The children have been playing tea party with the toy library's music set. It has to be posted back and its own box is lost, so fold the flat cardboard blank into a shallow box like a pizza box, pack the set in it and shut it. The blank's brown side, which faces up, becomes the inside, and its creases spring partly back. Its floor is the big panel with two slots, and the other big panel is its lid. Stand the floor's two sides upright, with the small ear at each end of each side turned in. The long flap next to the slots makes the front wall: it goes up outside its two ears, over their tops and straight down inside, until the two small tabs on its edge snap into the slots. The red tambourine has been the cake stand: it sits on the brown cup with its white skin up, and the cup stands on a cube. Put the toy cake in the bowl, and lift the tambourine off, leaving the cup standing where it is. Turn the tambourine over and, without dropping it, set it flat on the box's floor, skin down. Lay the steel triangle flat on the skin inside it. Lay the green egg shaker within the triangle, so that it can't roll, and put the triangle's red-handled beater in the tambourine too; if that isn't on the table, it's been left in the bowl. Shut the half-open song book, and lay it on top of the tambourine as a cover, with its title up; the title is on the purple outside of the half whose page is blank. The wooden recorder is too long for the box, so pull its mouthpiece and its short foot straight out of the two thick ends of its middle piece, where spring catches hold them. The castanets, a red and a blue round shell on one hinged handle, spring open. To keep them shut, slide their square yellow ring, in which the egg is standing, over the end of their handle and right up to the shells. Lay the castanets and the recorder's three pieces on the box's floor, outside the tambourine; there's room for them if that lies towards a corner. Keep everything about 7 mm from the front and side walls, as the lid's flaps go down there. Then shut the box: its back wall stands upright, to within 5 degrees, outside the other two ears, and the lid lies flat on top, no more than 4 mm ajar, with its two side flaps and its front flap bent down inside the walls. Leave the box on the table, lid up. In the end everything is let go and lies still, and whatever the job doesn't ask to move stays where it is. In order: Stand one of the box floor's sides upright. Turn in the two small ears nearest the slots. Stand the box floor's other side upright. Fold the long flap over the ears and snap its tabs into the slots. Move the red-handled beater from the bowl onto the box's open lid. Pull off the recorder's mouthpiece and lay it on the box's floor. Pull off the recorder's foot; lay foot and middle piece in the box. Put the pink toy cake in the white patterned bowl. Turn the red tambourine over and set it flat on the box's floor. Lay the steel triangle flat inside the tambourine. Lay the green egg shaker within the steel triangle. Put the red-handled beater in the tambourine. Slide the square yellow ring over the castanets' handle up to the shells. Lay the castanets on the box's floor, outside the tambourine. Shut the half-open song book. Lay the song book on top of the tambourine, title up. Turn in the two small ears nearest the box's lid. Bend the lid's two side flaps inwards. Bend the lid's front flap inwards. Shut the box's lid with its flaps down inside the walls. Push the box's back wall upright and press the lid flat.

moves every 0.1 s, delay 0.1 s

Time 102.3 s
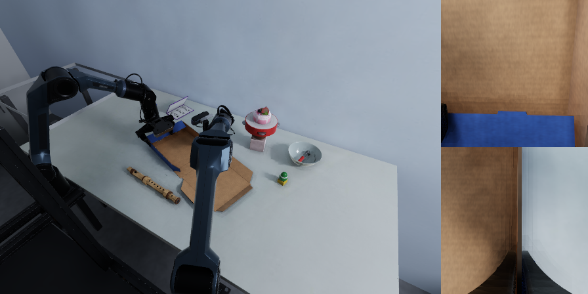C543 R482660433463582544576500565002 L435657434507599511420512442100

L498500502
L498500502
hold
hold
hold
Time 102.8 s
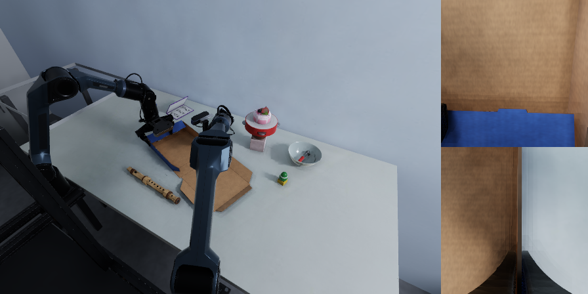C543 R482660433463582544577500564002 L435657434506599511420512441100

hold
L501501499501500502500
L502502499501500505500
L502504500504500510500
L501506500506499514500
L499508500508497515500
L498509502509496515500
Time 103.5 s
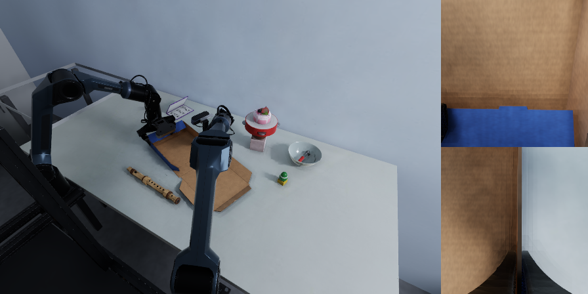C543 R482660433464582544577500563002 L435658436494598517420505441100

L496508503508495513500
L494506504507496512500
L495504502505497508500
L495503501504498506500
L495502501503499505500
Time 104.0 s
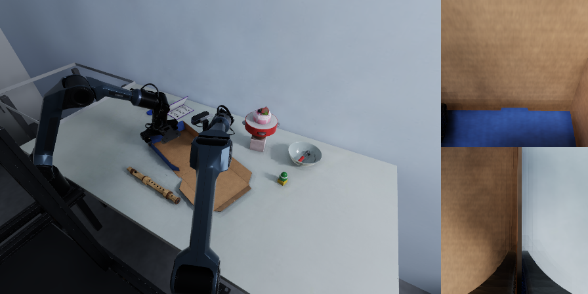C543 R482660433464582544577500563002 L434661437480595526422501437100

L496501500502499504500
L497500499501499503500
L498499497
L498499497
L498499497
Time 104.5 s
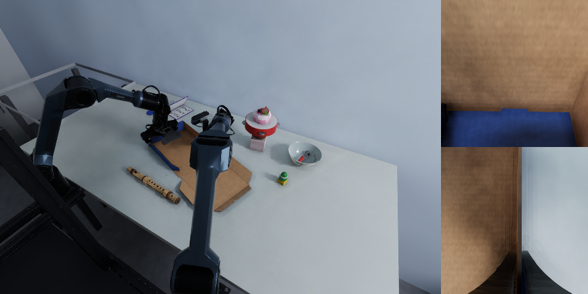C543 R482660433464582544577500563002 L433661438478594527423501437100

L498499497
L498499497
L498499498
hold
hold
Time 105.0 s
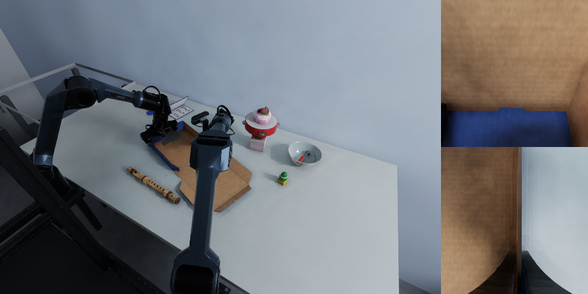C543 R482660433464582544577500563002 L433661437477593527423499437100

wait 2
R505504497499500499498 L496500504500500501500
R509508495498500499498 L492500508501499502500
R517515490495500498498 L483499515502498504500
R524522485493500497498 L475498523503497506500
R530529481491501497498 L466497530504495508500
R538536476488501496498 L458497537505493509500
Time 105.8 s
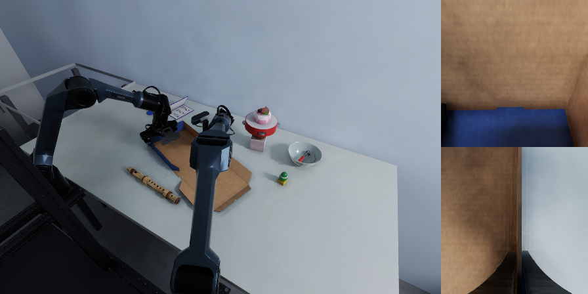C543 R482660433464582544578501563002 L432661438476593528421498438100

R543540473487500495498 L453496539506491509500
R547544469486499494498 L447495541506490510500
R548543468487498494498 L449496536505488509500
R548543467487498493498 L448496533505486509500
R548543467487497493498 L448496530505485509500
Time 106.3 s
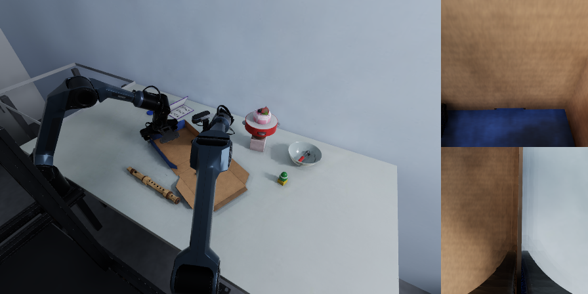C543 R482660434464582545580503560002 L432661443477592532417499444100

R548543467487497493498 L448495529505484509500
R548542467487496493498 L448495528504484509500
R548543466487496493498 L448495528504484509500
R548543466487496493498 L448496527504484509500
R548542466487496493498 L448496527504484509500
R548543466487496493498 L448495527504484509500
R548543466487496493498 L448495527504484509500
R548543466487496493498 L448495527504484509500
R548543466487496493498 L448496527504484509500
R548542466487496493498 L448495527504484509500
R548543466487496493498 L448495527504484509500
R548543466487496493498 L448495526504484509500
R500500500500500500498 L500500500500500500500
hold
R505506497 L495499504
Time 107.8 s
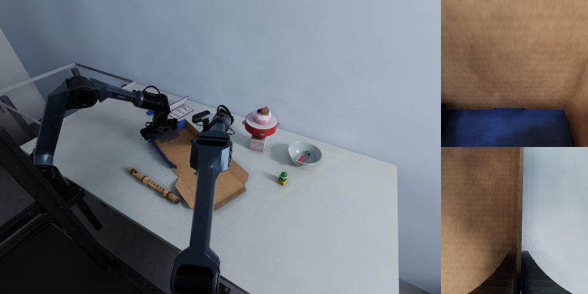C543 R482660435464582545581503559003 L432661444477592533417500444100

R506507496 L494499504
R506507495 L494499502
R506508494497498499498 L494499500500497501500
R505508494497496499498 L493499495499495500500
R504508493497495499498 L493499491497494499500
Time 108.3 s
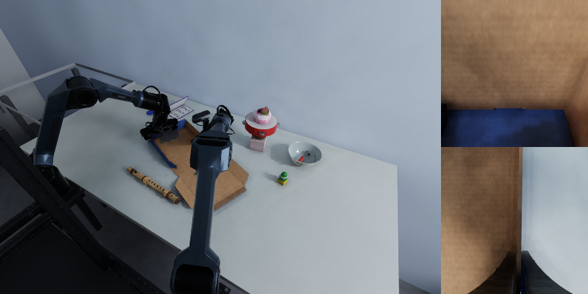C543 R482660435464582544580504559002 L431661443476591533418499443100

R504508492497494498498 L493498486496493498500
R504508491498493498498 L494498483496492497500
R504508491497492499498 L495497482496492497500
R504508491497492499498 L496497483496492497500
R505508491497494499498 L497497486497494497500
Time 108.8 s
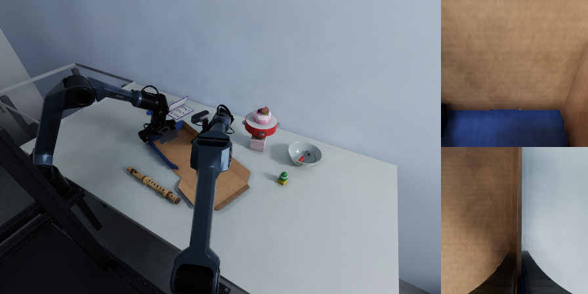C543 R481660434461582542576503564002 L430661438475593527423498437100

R506508491497495499498 L498497487497495497500
R506507491497495499498 L499497488497496497500
R506507491497495500498 L499497487497495496500
R506508491497496500498 L500497489498496497500
R506507492497497500498 L500498490498497497500
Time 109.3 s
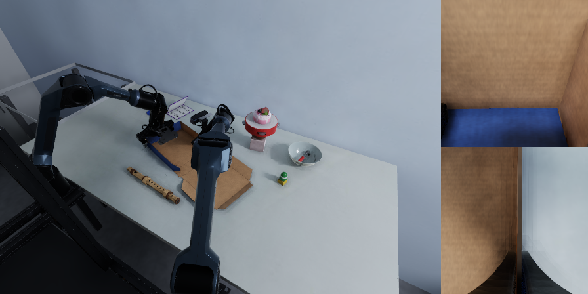C543 R481660434460582540573502568002 L429660435476594523426498433100

R506507492497497500498 L501498491498497497500
R507507492497497500498 L501498492499498497500
R507507492497498500498 L501498494499498497500
R507507492497498500498 L501498495
R507507492497499500498 L502499496
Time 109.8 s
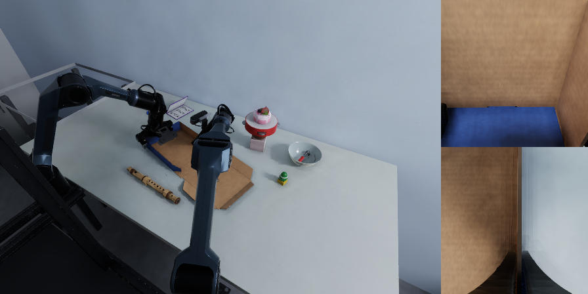C543 R481660434460582540572502569002 L429660434476594522427498431100

R507507492497499500498 L502498496
R507507493497499500498 L502499496
R507507493497499500498 L502499497
R507507492497499500498 L503500499
R507507492497499500498 L503500500
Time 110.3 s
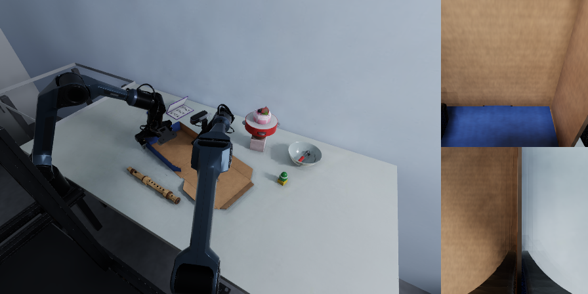C543 R481660434460582540572502569002 L428660433476595521428498430100

R507507493497499500498 L503500500
R507507493497499500498 L503500501
R507507492497499500498
R507507492497499500498
R507507492497499500498
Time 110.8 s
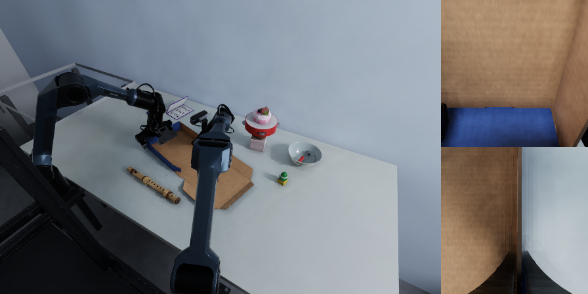C543 R481660434460582540572502569002 L429660433478595522428499430100

R507507493497499500528 L501494500
R507508493497499500528 L501487500
R509501493498499500520 L501474499502501497500
R500500500500500500500 L500500500500500500500
R500500500 L500500500500500500500
L499505499
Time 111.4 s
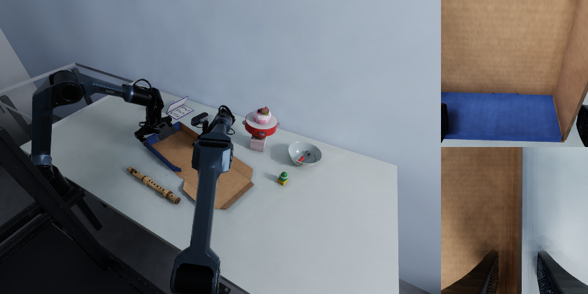C543 R481662433459583538572503570029 L429656433480595523428501431100

R502499500 L499502499
L499502500
R502495500 L499496500
R502491500 L499489499
R506479496 L502477494501501497500
R510468493 L506465490502502492500
R516458490501503499500 L512470478501501491500
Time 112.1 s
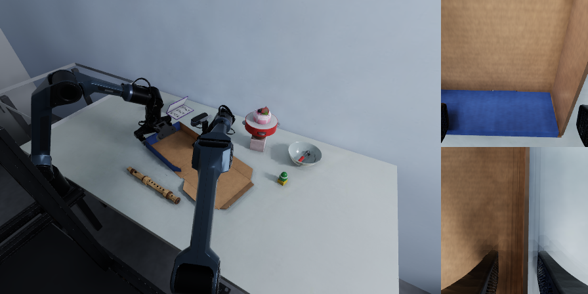C543 R481662430459585534570506571029 L430651432484596524428505431100

R522448491503505499500 L515482465499499493500
R525442496505507499500 L516492460497498496500
R528443496506510499500 L516497457496497497500
R531448493504513499500 L514498456496496498500
R534452491503515499500 L512498455495495498500
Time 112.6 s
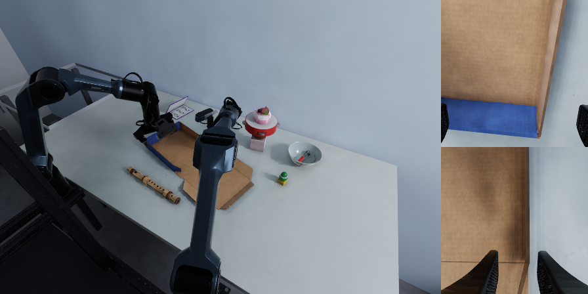C543 R489651423463587532574507566029 L438645418493597522429511430100

R528458496504513499500 L507499465496496499500
R528459494504514499500 L506499465496496498500
R529459491504515499500 L506499461496496497500
R533457487504517498500 L507499455496496496500
R529460492505514498500 L507499464497497496500
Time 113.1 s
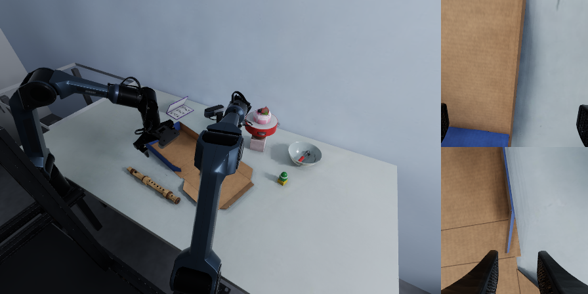C543 R499644416469589533584509553029 L441644403496599516433510426100

R529463494505515498500 L505499465497497496500
R530465495505516498500 L505499462496497495500
R533465493504518498500 L505498456495496494500
R528467497505515498500 L504499464496497495500
R530470499506515497500 L502499464496496495500
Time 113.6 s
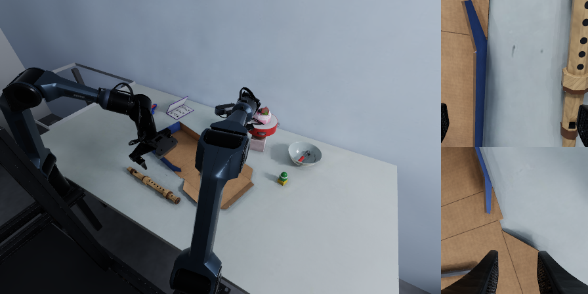C543 R509639410478591534593509537029 L443644388502599511437510423100

R532472499505516497500 L500499461496496495500
R536473499505519497500 L500498455495495495500
R543471498505522497500 L500498460495496496500
R547470496506524496500 L499499467495496497500
R539471498507520496500 L499500479497497498500
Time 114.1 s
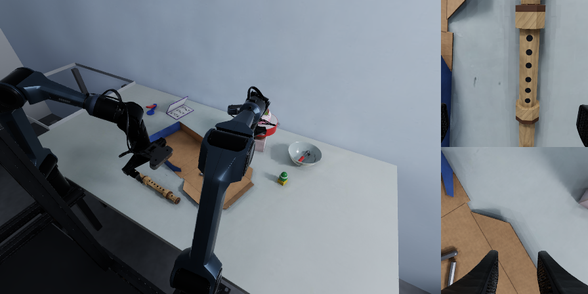C543 R521638405487594533598508515029 L442643373507600506441509420100

R540470497507521496500 L499500488
R543470496507522496500 L500500494
R537470498507519496500 L501500497
R540469496508520495500 L501500497
R542467495508522494500 L501500497
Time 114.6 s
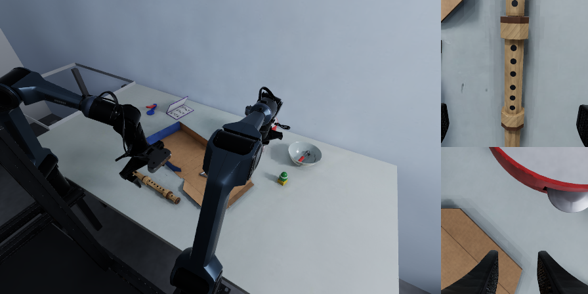C543 R533638401497595531600506493029 L442643371508600505442508419100

R537467498509519495500 L501500498
R541471498509520494500
R545473499509521494500
R541473501510518494500
R544478504510518494500
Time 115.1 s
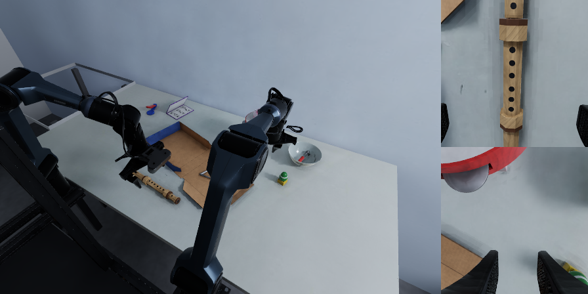C543 R547636395509595528594501467029 L442643370508600505442509419100

R546484506510519494500
R547487508509519494500
R546487507509518494500
R542485507509516494500
R537483507510513494500
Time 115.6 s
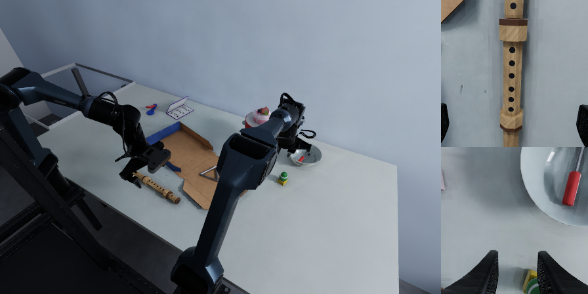C543 R561641394518595525585498448029 L442643370508600505442509419100

R532481507510511494500
R528479508510509494500
R524477508509508494500
R522476509509507494500
R520476509509506494500
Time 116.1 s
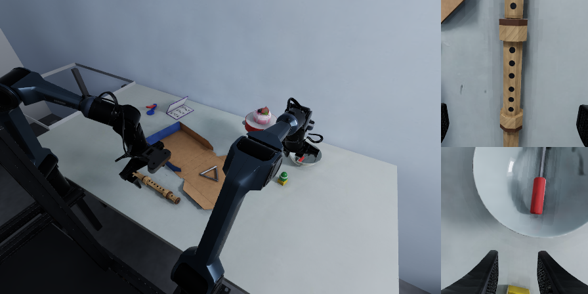C543 R568644393522595523580496440029 L442643370508600505442509419100

R520476508509506494500
R520476508509506494500
R521476508510506494500
R519475508510505495500
R516474509509504495500
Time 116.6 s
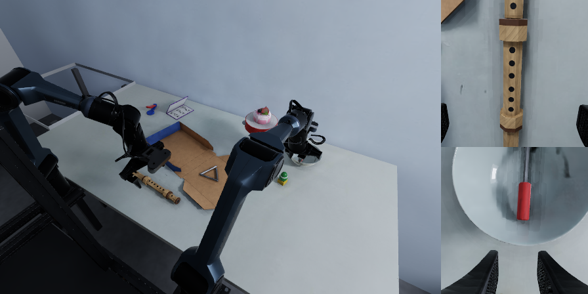C543 R571645392524594522577496436029 L442643370508600505442509419100

R513473509509503495500
R511473509509502495500
R510473509509502495500
R510473509509502495500
R509475508508502496500
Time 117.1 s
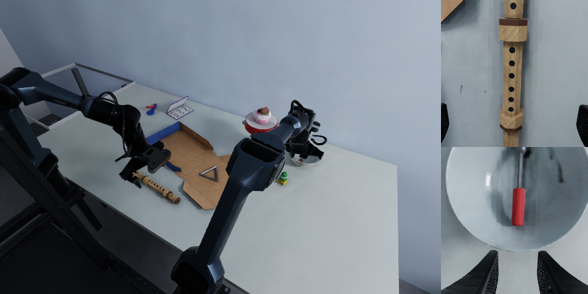C543 R573644393526593525576496435029 L442643370508600505442509419100

R506481506506501497500
R503489503503501499500
R500496502
hold
R498502499
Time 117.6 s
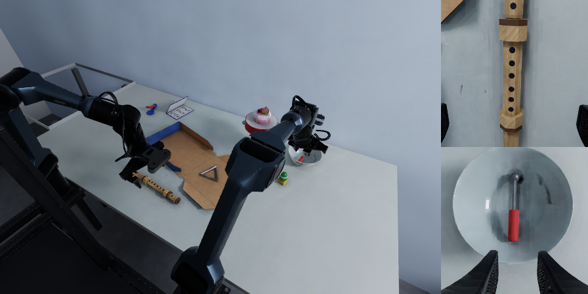C543 R575638395530591529575497433029 L442643370508600505442509419100

R498503499
R498503499
R498503499
R499503499
R499502499
R499502500
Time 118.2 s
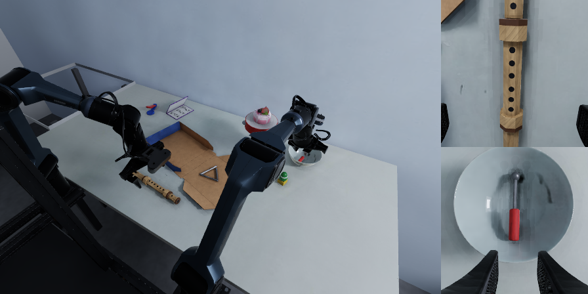C543 R575638395529591529574497433029 L442643370508600505442509419100

R500502500
hold
hold
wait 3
R501504502 L500503500500500500460
R502507504 L500506500500501500460
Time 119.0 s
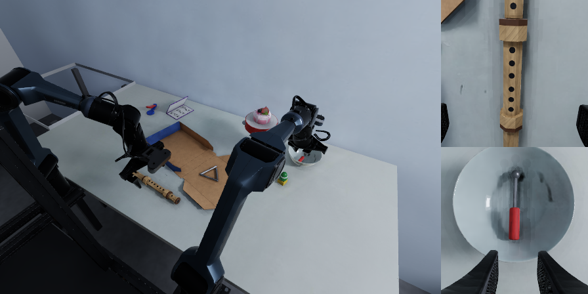C543 R575639395529591528574497433029 L442643370508600505442509419086

R505516509 L501511500500501500460
R508523513 L501517500500501500479
R510529515 L500522501500501501492
R511531516 L500524501
R511528515 L500526501
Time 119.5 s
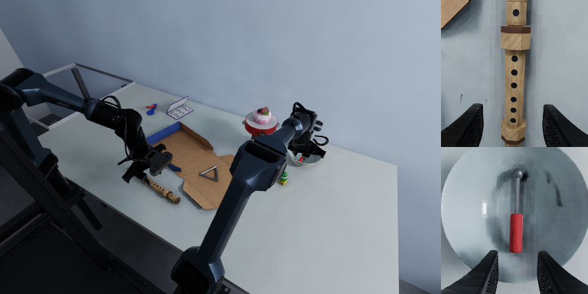C543 R577650398528592527575497434029 L444648370510599505442510419046

R511523513502501498500 L500527502
R509513510502501498500 L499521502
R507507507502500498500 L498520503
R505504504 L498518503
R504503503 L498518503
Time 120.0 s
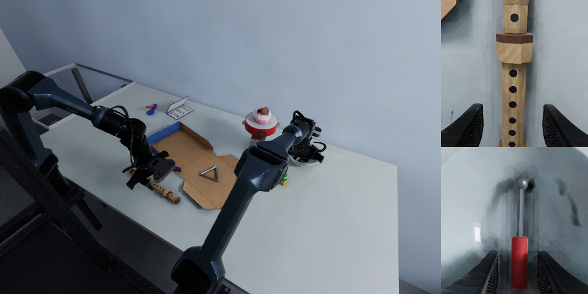C543 R580656401528592528574497433029 L445655370510599504442509419046

R503503503 L497517503
R503503502 L497515504
R503503502 L497512504
R503502502 L497512504
R503501501 L496512504
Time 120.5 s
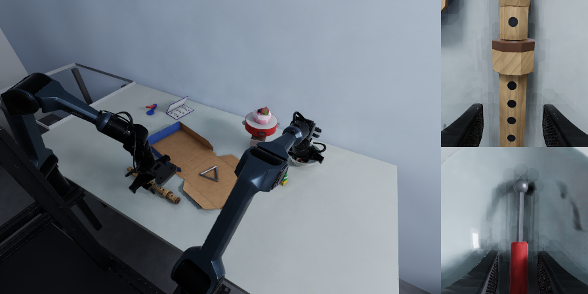C543 R580657402529592528574498433029 L445659370510599504442509419046

R502501501 L496513504
R502500501 L496511504
R502501501 L496508504
L495506504
L495505504
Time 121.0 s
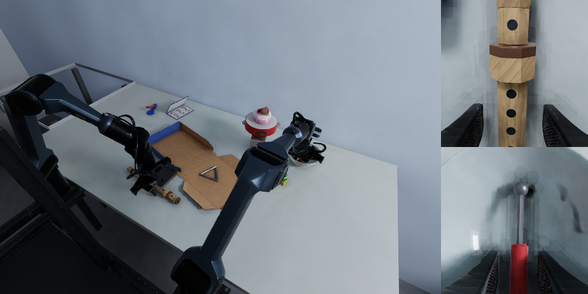C543 R580657402529591529574498433029 L446661370510599504442509419046

L495505504
L495505504
L496504503
L498502502
hold
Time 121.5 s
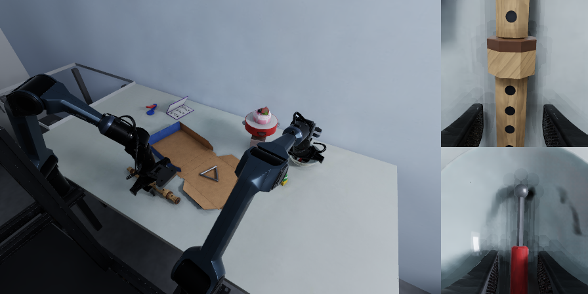C543 R581657402529591529574498433029 L444662370509600504442508419046

hold
hold
R500501499500500500470 L500500501500500499462
R500501499500500500470 L500500501500500499462
R500500500500500500484 L500500500500500500476
R500499500500500500488 L500499500500500500489
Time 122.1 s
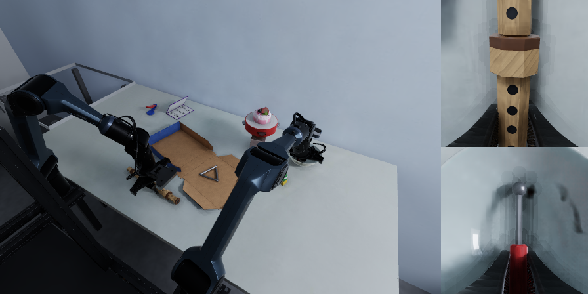C543 R580658402529591529574498433012 L444662371509600504442509419020

R500499500500500500489 L500499500500500500489
R500499500500500500489 L500499500500500500489
R500492500
R500485499
R498471499 L500493500
R498457500 L500486500
R498459501 L500486500
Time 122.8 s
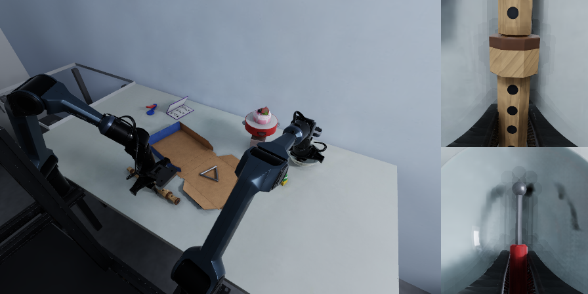C543 R580655401528592528574497433012 L444662371509600504442508419020

R489461503501495500490 L501474499
R480466505501491501490 L502465499
R467476506501485502490 L502465499
R456484509502481503490 L502471499
R462490509502483503490 L501481499
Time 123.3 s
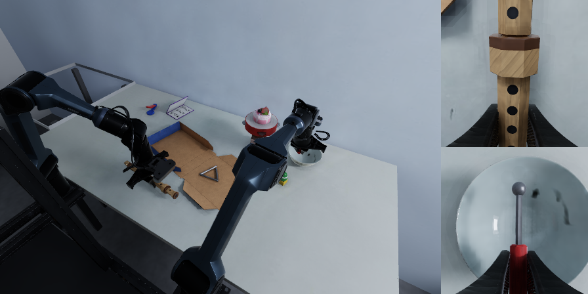C543 R575644401525592529580498440012 L444654371509600504442509419020

R462494507503483502490 L501488499
R460495504504483502490 L502491499
R461494503504484502490 L503493498
R459494502505484502490 L503493498
R457494499505484501490 L503493499
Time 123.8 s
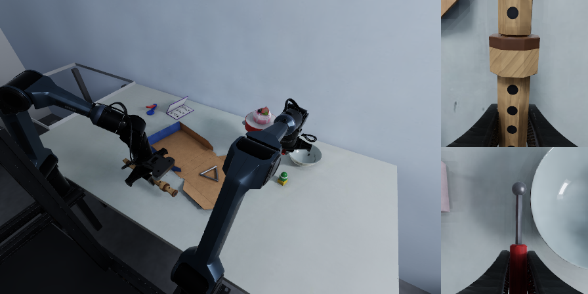C543 R558645401511593535592504462012 L444651371508600505442508419020

R455495497505484501490 L503493499
R455496494506484501490 L503494499
R456497492506485501490 L502496499
R457497490506486501490
R469496494505490500490
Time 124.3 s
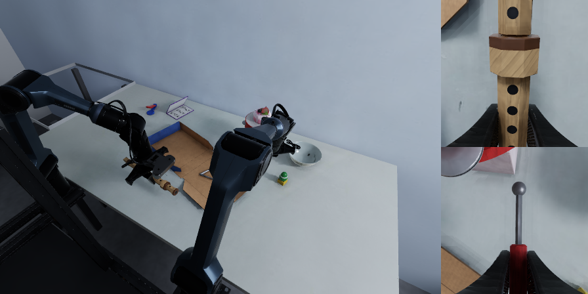C543 R541646396500592540598508482012 L445650371509599505442509419020

R470496492504491499490
R468498488504490499490
R463500483505489500490
R471498488504492500490
R473499486504493499490
